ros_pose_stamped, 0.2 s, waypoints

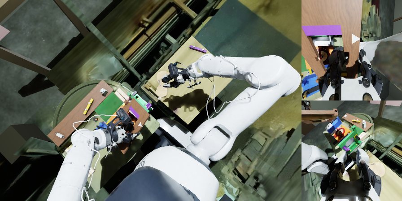R 298 -337 306, 45 79 -41, 75 -58 -32, 28. L 239 -50 371, -43 -60 -67, -86 5 50, 46. Camera 231 -151 1132, 7 -8 -99, -73 -68 0
right_pose: {position: {x: 0.2980, y: -0.3370, z: 0.3062}, orientation: {x: -0.788, y: -0.289, z: -0.414, w: 0.353}}
right_gripper: {position: 0.0282}
left_pose: {position: {x: 0.2392, y: -0.0496, z: 0.3706}, orientation: {x: 0.687, y: -0.605, z: 0.043, w: 0.401}}
left_gripper: {position: 0.0455}

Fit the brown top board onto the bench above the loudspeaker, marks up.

right_pose: {position: {x: 0.2876, y: -0.3691, z: 0.2938}, orientation: {x: -0.807, y: -0.296, z: -0.399, w: 0.318}}
left_pose: {position: {x: 0.2491, y: -0.0558, z: 0.3605}, orientation: {x: 0.692, y: -0.621, z: 0.008, w: 0.368}}
left_gripper: {position: 0.0000}
